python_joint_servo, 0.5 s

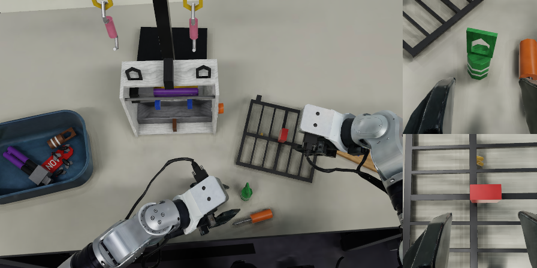R joints -43 -64 32 20 19 11 60, 335 -201 75, 34 51 -79, 93 -30 21, 44. L joints -26 29 -42 -27 -26 48 -15, 225 -59 49, 29 -80 -52, -94 -34 0, 41. Camera 64 3 709, 41 -2 -91, -6 -100 0
right.servo_j([-0.744, -1.108, 0.560, 0.344, 0.336, 0.196, 1.052])
right.gripper.move(0.044)
left.servo_j([-0.459, 0.505, -0.738, -0.465, -0.457, 0.833, -0.267])
left.gripper.move(0.041)

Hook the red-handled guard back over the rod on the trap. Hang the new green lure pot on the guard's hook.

right.servo_j([-0.756, -0.966, 0.603, 0.454, 0.261, 0.127, 0.950])
left.servo_j([-0.462, 0.291, -0.824, -0.243, -0.370, 0.771, -0.118])
left.gripper.move(0.042)
